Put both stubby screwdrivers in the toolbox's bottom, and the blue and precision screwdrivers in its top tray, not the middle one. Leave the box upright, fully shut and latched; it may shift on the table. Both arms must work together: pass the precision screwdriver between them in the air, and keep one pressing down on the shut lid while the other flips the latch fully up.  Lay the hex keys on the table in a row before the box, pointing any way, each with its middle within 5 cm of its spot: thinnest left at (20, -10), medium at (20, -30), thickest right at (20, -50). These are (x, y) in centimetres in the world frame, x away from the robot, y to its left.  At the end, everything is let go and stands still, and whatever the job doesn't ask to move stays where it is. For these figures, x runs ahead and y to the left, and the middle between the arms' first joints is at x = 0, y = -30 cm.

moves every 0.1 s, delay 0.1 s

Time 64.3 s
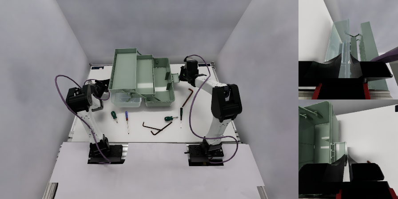C559 R556687411486561578598519502018 L427684407526503597512401500038

R493484512507499503500 L496497503500497497500
R493485512507499503500 L496497503500497497500
R493485511507499503500 L496497503500497497500
R492485511507499503500 L496497503500497497500
R494480509507499503500 L489497500500497497500
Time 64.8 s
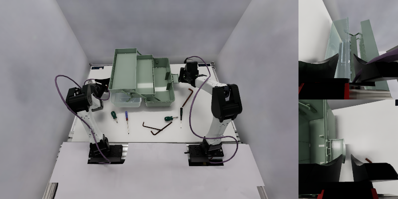C559 R557688410488563576598517502028 L427684406527503596513401499050

R496474508507499503500 L482497497500497498500
R498464504507499503500 L474497494
R500453502507499503500 L468497491
R502444500508499503500 L466496479497499505500
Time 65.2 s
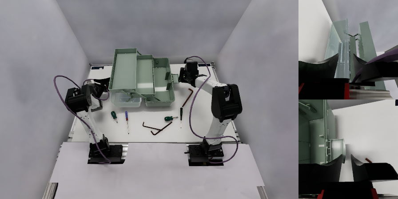C559 R558688409487564576598517502028 L425683406526502597511401499050

R504436501509500504500 L470496469495501510500
R503436509512501505500 L482499471494502510500
R501428510516497505500 L491506463491503513500
R500426518520497506500 L499520473489503509500
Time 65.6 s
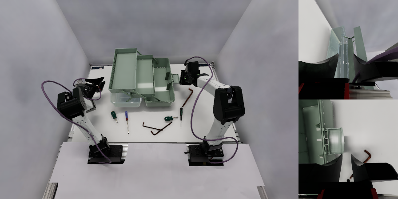C559 R559689400488574566599515502028 L415674400524500597519402495050

R496422526524497507500 L501529479487502505500
R491423532526498508500 L499527489490501502500
R489428534526499508500 L499529492490500500500
R489430535526499508500 L498526492491500499500
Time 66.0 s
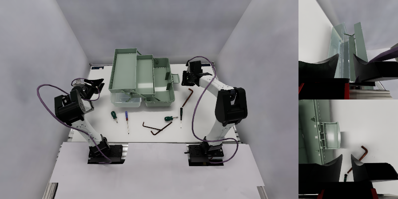C559 R562688397488576563599513503028 L416674396527505596525403498050

R489429536526499508500 L498524493492499499500
R489431536526500508500 L498521493493499499500
R492432525523496507500 L497512481493500505500
R495447515518494505500 L497505478494501508500
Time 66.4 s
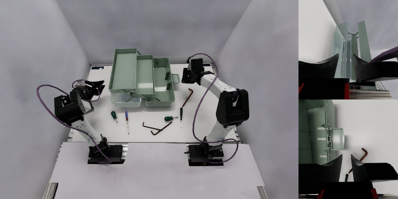C559 R560679400485570570599516506028 L415678394527510596526403503050

R496465496512488503522 L498496467494502513500
R496480484507484500522 L501486463495503518500
R495492481504483499516 L504489465495504517500
R495501473501481498500 L507495462493504517494
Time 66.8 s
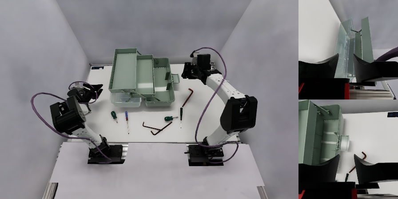C559 R560665398475561575597519516049 L414676384525518595537408508050

R495507469500479498500 L508502459490505517494
R495511471499480498500 L508507461489504514495
R495511469500479498500 L510504459489504515500
R494509468501478498500 L512505457488504516500
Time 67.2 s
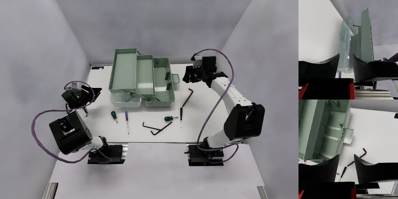C559 R560663389464562570593518532050 L415672374523526594554416510044

R494511471500480498500 L512509460488504514500
R494511468500479498500 L513509459488503515500
R493512467500477498500 L515513458487502516500
R494515469499479498500 L514514462487501514500
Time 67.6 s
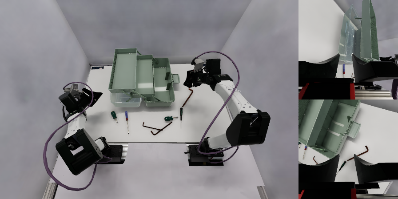C559 R559663379453563562586517548050 L419669362522535591568428512044

R494515467499478498500 L520516462488501515500
R493515465499477499500 L525520464487501515500
R494516468499479499500 L526522468487501513500
R493516466499478499500 L528524473488500515500
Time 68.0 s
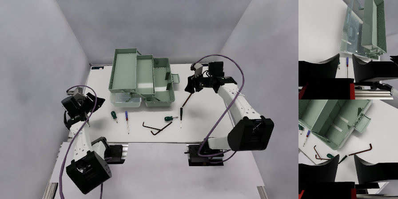C559 R559663369444565552576516563050 L425670351517544588580441514044

R492517464499477500500 L527528477488498516500
R493517467498479500500 L524529481488498515500
R492519465498479500500 L521529484489495516500
R491519464498478500500 L518528489490491517500
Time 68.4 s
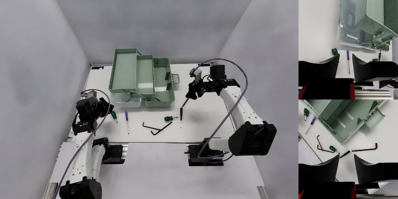C559 R558664360438566542566515574050 L437674345517552584589455510044

R491519466498479500500 L516527492491490515500
R489520465497478501500 L517527493492489516500
R487521465497478501500 L512526497494486518500
R486522467497479501500 L510523499496486517500
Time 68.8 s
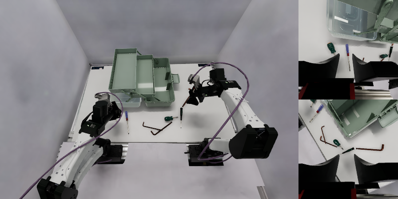C559 R557667349432568528550514585050 L448683340511562578596473507044

R482525467497478501500 L515523499497488517500
R478527469497477502500 L515519502500487517500
R478527472497478502500 L517512505502488515500
R473532477497477502500 L513499509506489508500
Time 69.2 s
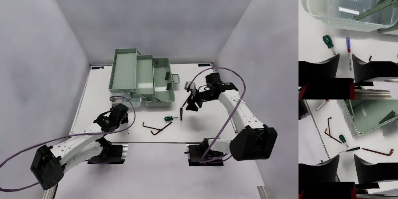C559 R554671340430570514534515593050 L455695335496572569600497508044

R468536482497475502500 L505487515509488501500
R473532488496480502500 L500483514510489497500
R473534495496481502500 L500485512508492497500
R475531500498483502500 L501487510507494498500
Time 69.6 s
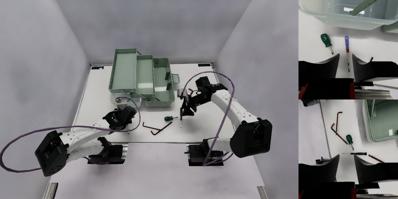C559 R547678335429571497514518597050 L457697335489571569599503512044

R474531502499483502500 L502487510507494498500
R478525502499486503500 L502489509506495498500
R481520504500488503500 L501492506504497499500
R482517506501490504500 L500497502
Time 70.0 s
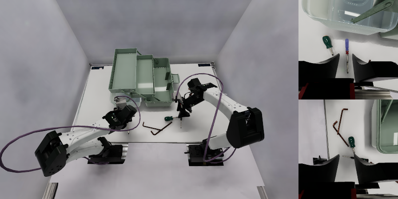C559 R542684334431571486501521598050 L457694338487568572598501517044

R480516506501489504500
R481515506500490504500
R483514505500491503500 L502501499
R483513504500492503500 L502501499
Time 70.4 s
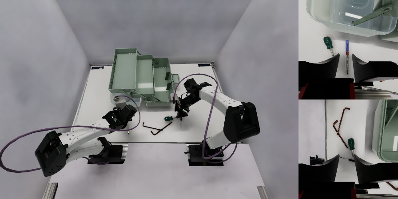C559 R540687335433572481494520598050 L457693338486567573598500519044

R484513503500492503500 L502501499
R484514503499492503500
R486513503499494503500
R488511502499495503500
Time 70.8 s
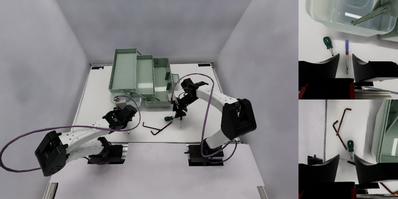C559 R537689336434572477488520597050 L457693338486567573598500518044

R490509501499497503500
R491508501499497503500
R491508501499497503500
R491508501499497503500
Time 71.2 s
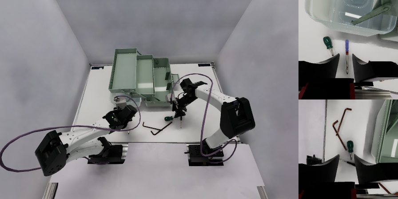C559 R537689336434572476487520597050 L457693338486567573598501518044

R492507501499498503500
R494504500
R497501500
hold
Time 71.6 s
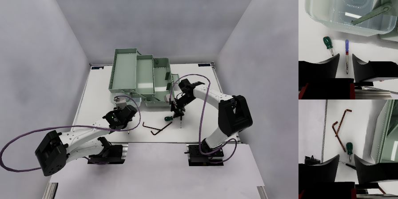C559 R535691336433570474484520597050 L457693338486567573598501518044

R500501498
R501501497
R502502497
R502502497
R502502497
R502502497
R502501498
R502501498
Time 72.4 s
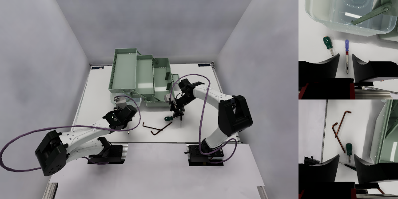C559 R534691337432569475484519597050 L457693338486567573598501518044

hold
hold
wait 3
R496514500507499501500 L499514506500499500500
R492527498514498502500 L499528511
